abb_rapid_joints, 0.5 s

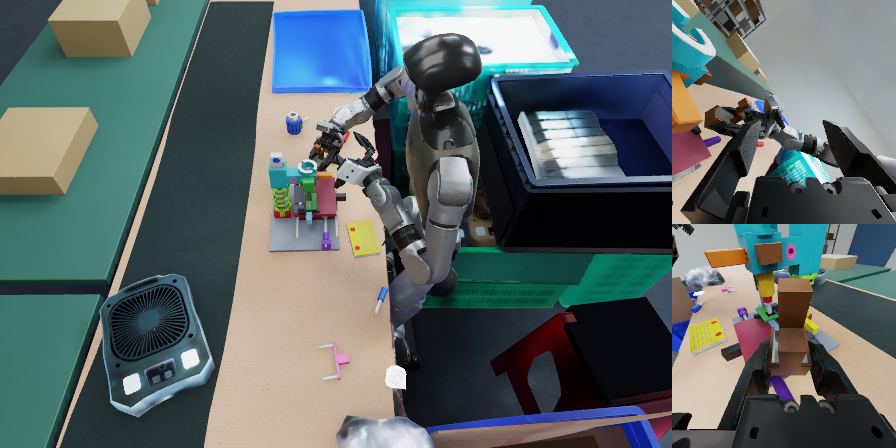R joints -17 -67 43 10 60 -26 43, 269 -139 85, 48 84 -24, 86 -50 -4, 34. L joints -17 32 -52 -39 -79 1 9, 192 -88 201, 46 -87 16, -56 -15 82, 69. Camera 260 737 948, -3 -61 -79, -100 5 0
T_ROB_R: MoveAbsJ [-17.2,-67.5,43.3,9.5,60.5,-25.7,42.6], vmax, fine, tool0;
T_ROB_R: g_MoveTo 33.7;
T_ROB_L: MoveAbsJ [-17.3,31.6,-52.1,-39.1,-78.6,1.1,8.6], vmax, fine, tool0;
T_ROB_L: g_MoveTo 69.3;

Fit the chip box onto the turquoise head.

T_ROB_R: MoveAbsJ [-30.6,-64.3,44.8,14.5,58.2,-18.7,53.2], vmax, fine, tool0;
T_ROB_R: g_MoveTo 0.0;
T_ROB_L: g_MoveTo 70.0;
